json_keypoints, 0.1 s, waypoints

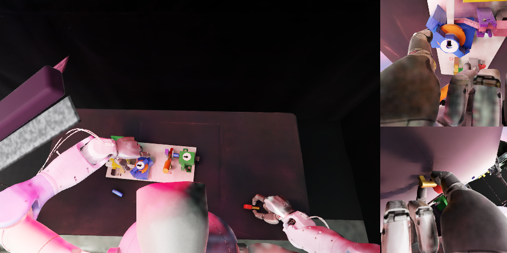R 211 -312 10, 7 58 -81, -99 13 0, 19, tips -49 -75 197, -46 -102 197, -28 -74 101, -8 -76 93, 11 -84 84. L 411 190 108, 0 0 -100, 58 -81 0, 78, tips -59 51 197, -59 144 197, -28 79 96, -7 80 91, 12 87 82. Camera 74 -35 1201, 41 -1 -91, -3 -100 0
{"right": {"points": [202.7, -381.4, 107.7, 230.7, -314.5, 10.1, 192.0, -309.5, 10.2], "thumb": [-49.0, -75.0, 197.4], "index": [-45.9, -101.5, 197.2], "middle": [-28.2, -74.5, 100.9], "ring": [-8.5, -76.1, 92.7], "little": [11.2, -84.0, 83.8]}, "left": {"points": [410.5, 190.0, 227.6, 439.0, 150.0, 107.7, 382.1, 229.6, 107.6], "thumb": [-59.4, 51.5, 197.1], "index": [-58.6, 144.1, 197.2], "middle": [-27.7, 78.8, 96.3], "ring": [-6.9, 80.3, 90.8], "little": [12.4, 86.7, 82.1]}}

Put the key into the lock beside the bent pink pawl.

{"right": {"points": [204.0, -381.1, 107.0, 228.5, -313.0, 10.0, 198.2, -309.1, 9.9], "thumb": [-47.2, -78.5, 195.8], "index": [-44.4, -97.3, 195.2], "ring": [-8.4, -75.9, 92.8]}, "left": {"points": [411.3, 189.4, 227.2, 440.4, 148.8, 107.3, 382.7, 229.8, 107.1], "thumb": [-59.3, 51.7, 197.2], "index": [-58.2, 143.1, 197.3]}}
